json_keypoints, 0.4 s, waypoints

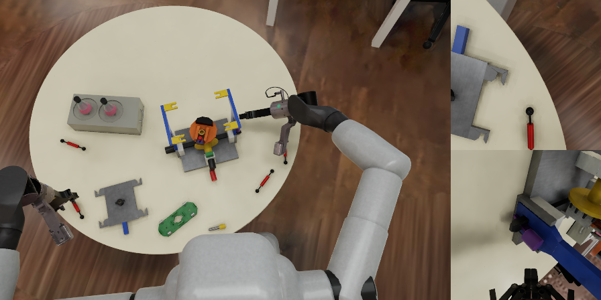R 561 -101 84, 23 73 -64, -32 68 66, 0. L 323 501 83, 1 0 -100, -48 87 -1, 33. Camera 63 -4 1176, 33 -2 -94, -11 -99 -2
{"right": {"points": [533.8, -189.5, 160.5, 564.7, -108.1, 77.3, 558.2, -94.6, 90.6]}, "left": {"points": [322.8, 501.2, 202.9, 310.7, 523.8, 82.7, 336.2, 477.8, 83.0]}}

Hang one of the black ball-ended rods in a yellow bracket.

{"right": {"points": [526.2, -199.5, 162.8, 559.8, -144.2, 61.3, 557.0, -127.3, 71.6]}, "left": {"points": [322.8, 501.0, 202.9, 310.9, 523.3, 82.8, 335.9, 478.1, 83.0]}}
